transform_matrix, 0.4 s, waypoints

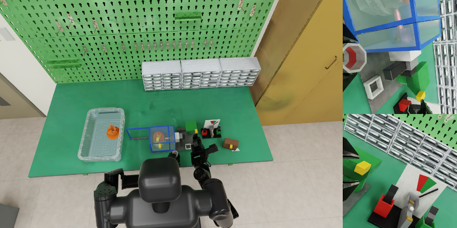R 492 -262 119, 94 -10 -32, -33 -47 -82, 33. L 387 -92 73, 84 -28 -47, -31 -95 0, 40. Camera -109 -39 1425, 53 -3 -85, -8 -100 -1
right matrix: 0.070 -0.330 0.941 0.492 -0.876 -0.472 -0.100 -0.262 0.477 -0.818 -0.322 0.119; gripper: 0.033
left matrix: 0.451 -0.314 0.836 0.387 -0.146 -0.950 -0.278 -0.092 0.881 0.003 -0.474 0.073; gripper: 0.040

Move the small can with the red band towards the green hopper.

right matrix: 0.070 -0.328 0.942 0.493 -0.876 -0.473 -0.099 -0.261 0.478 -0.818 -0.320 0.120; gripper: 0.034
left matrix: 0.435 -0.363 0.824 0.390 -0.170 -0.932 -0.321 -0.122 0.884 0.000 -0.467 0.046; gripper: 0.025
